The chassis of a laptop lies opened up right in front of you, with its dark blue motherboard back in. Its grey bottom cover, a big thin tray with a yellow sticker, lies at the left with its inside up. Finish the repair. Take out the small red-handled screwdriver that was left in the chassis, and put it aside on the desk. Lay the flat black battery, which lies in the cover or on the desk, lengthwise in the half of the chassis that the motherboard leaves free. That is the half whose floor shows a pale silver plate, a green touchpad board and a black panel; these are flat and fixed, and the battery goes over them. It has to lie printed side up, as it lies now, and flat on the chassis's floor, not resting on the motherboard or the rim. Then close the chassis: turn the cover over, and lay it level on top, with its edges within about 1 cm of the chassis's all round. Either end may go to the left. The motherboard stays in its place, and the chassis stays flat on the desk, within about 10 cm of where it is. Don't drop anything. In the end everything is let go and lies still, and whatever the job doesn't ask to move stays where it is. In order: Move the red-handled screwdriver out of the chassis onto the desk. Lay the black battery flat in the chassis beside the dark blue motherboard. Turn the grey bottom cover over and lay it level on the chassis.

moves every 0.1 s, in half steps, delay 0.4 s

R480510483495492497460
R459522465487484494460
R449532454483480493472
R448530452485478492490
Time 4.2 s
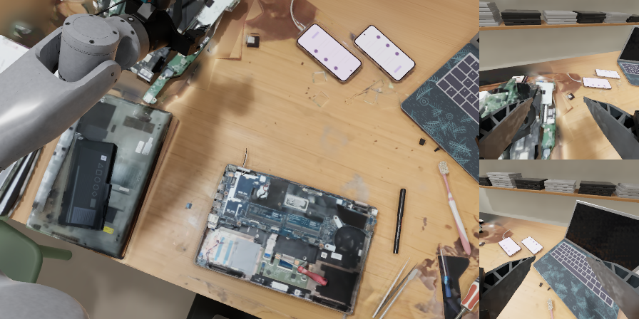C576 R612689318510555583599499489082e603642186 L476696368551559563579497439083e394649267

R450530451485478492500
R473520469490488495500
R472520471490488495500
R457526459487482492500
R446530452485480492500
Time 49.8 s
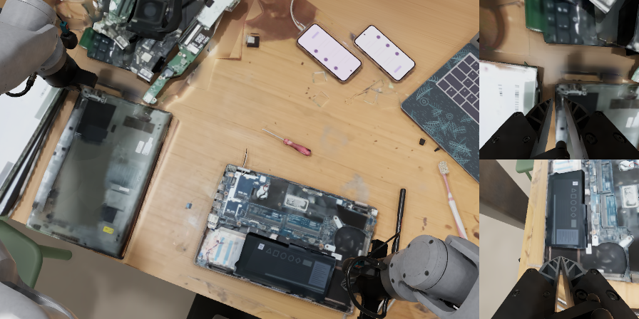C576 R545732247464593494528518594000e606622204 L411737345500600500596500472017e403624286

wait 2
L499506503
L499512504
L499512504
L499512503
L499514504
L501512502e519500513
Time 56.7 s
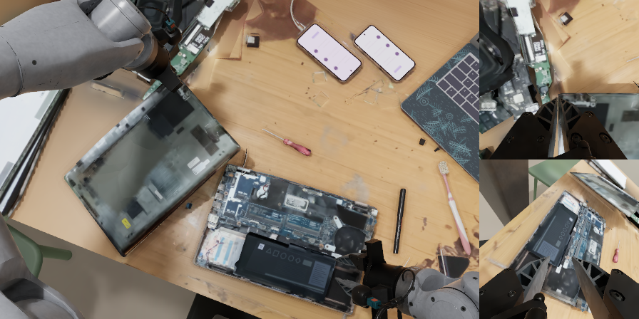C576 R541725254443578525488462592035e607621189 L463725349519597515564499424002e413614292

R497496503516488505500 L563498469499522498498
R497498505516486505500 L563498467499522498498
R497496503517486507500 L565498462499524498498
R497496503516486505500 L561498463500522500498e521508508
R496496506516488505500 L560496459499522498498e519510506
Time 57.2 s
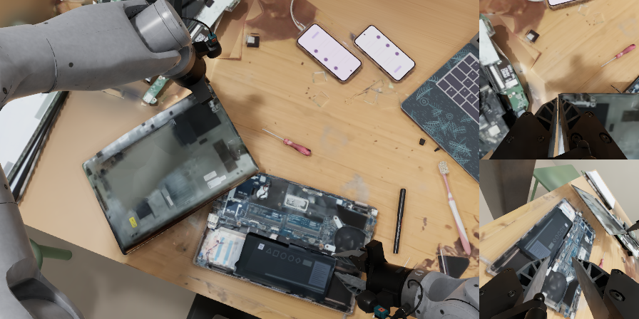C576 R540723256437571531480446582035e607622188 L480724343522597512548500412002e421613295

R494494508519486506500 L560498453497522497498
R495496504516486505500 L554500453499522498498
R496498506516488505500 L553498451500522500498
R496496506516486505500 L555498448499522498498
R495496504516486505500 L551496451499522498498
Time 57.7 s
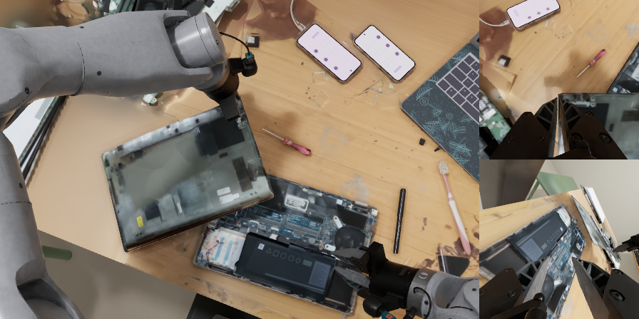C576 R539721258429562534473432568035e607623189 L496723335526596508530500405002e427614297

R496496506516486505500 L548496448499522498498
R496496506516486505500 L549494444499524498498
R496496506516486505500 L545494445499522498498
R493496504517486507500 L543496444499522498498e518508503
R494496506519486506500 L541496438499524498498e518510503
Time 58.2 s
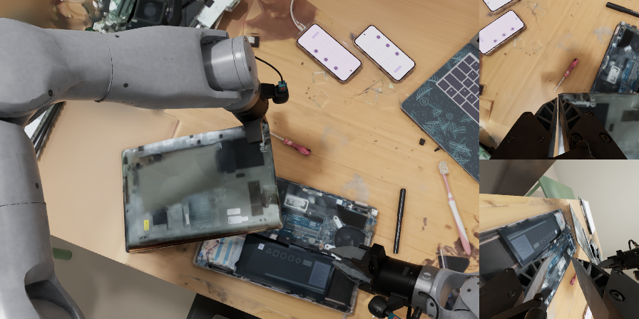C576 R538719259422552534469420552035e607625192 L509722323528596502511499401002e434613299

R496498506516486505500 L538498435497522499498
R497500503507494502500 L519500462498512501498
R497500503509494501500e499512504 L513500468498510501498
R495496504514490504500 L511500465500512500498
R497498505512492504500 L514500460499512498498
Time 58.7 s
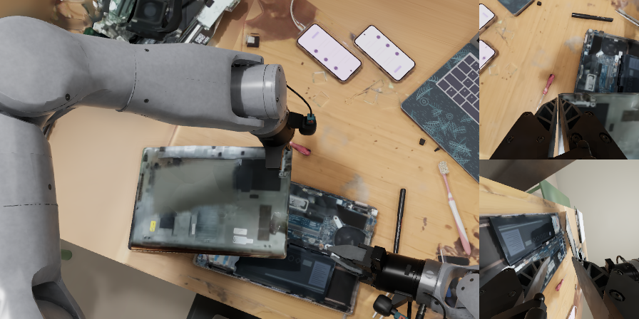C576 R537717261415542532469411533035e607627197 L521720310530595497491500400002e439613299

R496498506509492503500 L511498471499510498498
R497500503507494502500 L510498478500508500498
R497500503507494502500 L508498480500506500498
R497498503507494502500 L506500481500506500498
R497498505507494502500 L503500484
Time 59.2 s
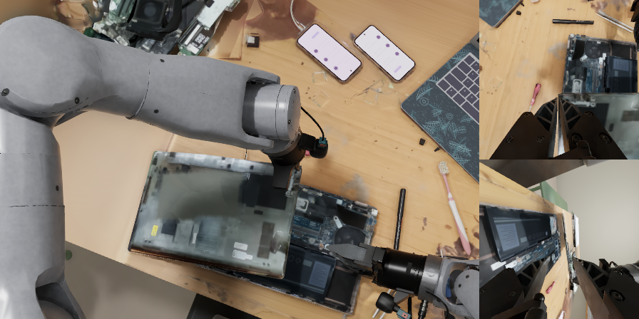C576 R537716262412536530469407522035e606629199 L524720301530595494481499402002e443613299

R497498503508494504500 L503500484498506501498
R497500503508494504500 L505500484498506501498
R496502501504496501500 L503500489
L500500494
hold
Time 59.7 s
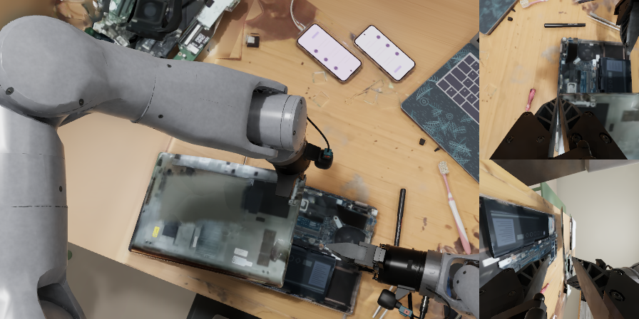C576 R536715263409532527470406513035e606630202 L526720297530595492476499403002e444613299

hold
hold
R475506513503498501500
R452512522
R440514522
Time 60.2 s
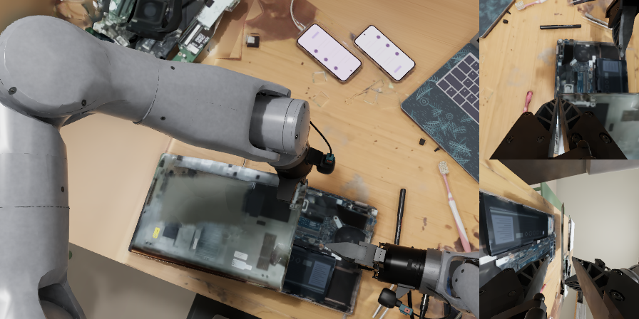C576 R536715263409531526471405510035e605631204 L527720295529595491474499403002e445613299

R440514518
R461508509501496502500
R466508507
R470512510
R469510508
R478508505
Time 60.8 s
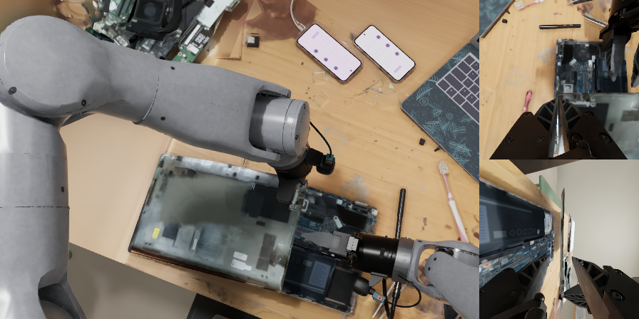C576 R525718268408530526471405509035e603635210 L527720295529595491474499403002e445613299

R482506504
R485506505
R485504505
R487504504
R487504504
